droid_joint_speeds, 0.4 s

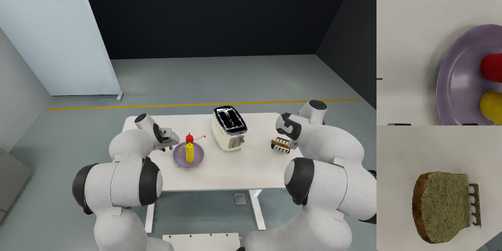R joints -14 5 -12 -121 1 135 -41, 535 -504 181, 15 -9 -98, 85 -49 17, 78. L joints -7 6 7 -130 -30 132 65, 524 203 99, 0 -36 -93, 1 -93 36, 35. Camera -83 61 961, 68 2 -74, 0 -100 -2

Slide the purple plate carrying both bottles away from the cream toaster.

[0.00, 0.00, 0.01, 0.00, 0.00, 0.00, 0.00, 0.01, 0.00, 0.00, 0.00, 0.00, 0.00, 0.00, 0.00, 0.54]
